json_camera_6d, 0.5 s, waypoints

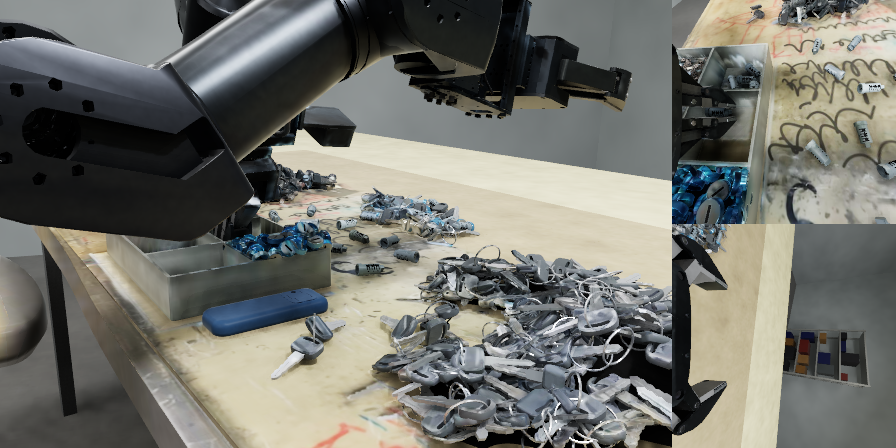R 247 -128 629, 73 12 67, 65 16 -74, 107. L -128 18 724, -22 80 56, 49 59 -64, 12. Camera 226, 1 -97 -25
{"right": {"position": [0.247, -0.128, 0.629], "rotation": [0.196, -0.980, -0.041, 0.652, 0.161, -0.741], "gripper": 0.107}, "left": {"position": [-0.128, 0.018, 0.724], "rotation": [0.842, -0.131, 0.523, 0.490, 0.590, -0.642], "gripper": 0.012}}

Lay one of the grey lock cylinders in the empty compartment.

{"right": {"position": [0.247, -0.128, 0.629], "rotation": [0.196, -0.980, -0.041, 0.652, 0.161, -0.741], "gripper": 0.107}, "left": {"position": [-0.129, 0.022, 0.724], "rotation": [0.838, -0.132, 0.529, 0.496, 0.589, -0.638], "gripper": 0.027}}
